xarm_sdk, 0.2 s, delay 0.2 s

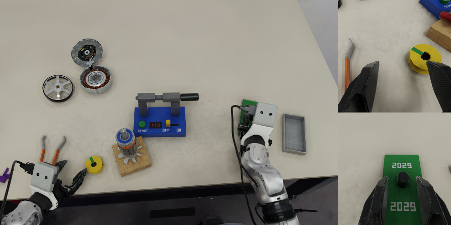R 345 -281 44, 82 -45 -36, -48 -88 0, 34. L 324 207 43, 72 -55 -43, -60 -80 3, 54. Camera 60 31 687, 48 -12 -87, -25 -97 0
right.set_servo_cartesian([344.8, -280.9, 44.4, 179.7, -68.7, -28.3])
right.set_gripper_position(355)
left.set_servo_cartesian([324.2, 206.6, 43.1, 175.9, -64.3, -32.9])
left.set_gripper_position(559)

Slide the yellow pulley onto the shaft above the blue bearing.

right.set_servo_cartesian([344.9, -281.2, 44.7, 179.6, -68.8, -28.2])
right.set_gripper_position(369)
left.set_servo_cartesian([317.4, 170.9, 38.9, 181.4, -70.5, -46.3])
left.set_gripper_position(561)
